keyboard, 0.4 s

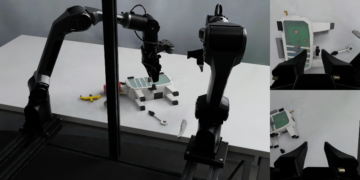R 266 557 1161, 7 88 47, 99 0 -15, 44. L 70 630 1242, 18 98 5, 30 0 -95, 37. Camera 740, 0 49 87, 100 0 0

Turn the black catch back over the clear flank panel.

R> x1 L> d1 f1 s5
